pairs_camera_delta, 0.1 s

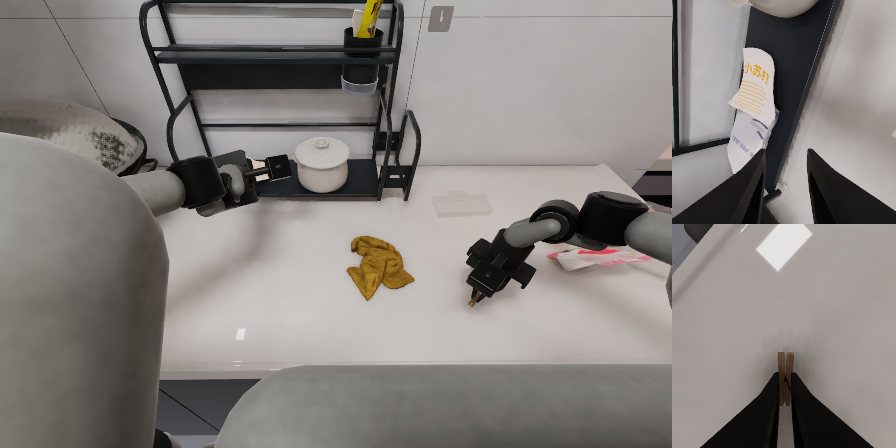R 269 134 570, -22 82 53, -70 -51 49, 8. L -191 -91 659, 2 -8 100, 26 96 7, 28. Base. Camera 550, 0 -69 -72

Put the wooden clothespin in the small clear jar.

R: position x=+10 y=-38 z=+20 rotation rx=+0.1 ry=+6.0 rz=+6.8 grip=-8 | L: position x=+11 y=+8 z=-26 rotation rx=-1.9 ry=+8.5 rz=-8.6
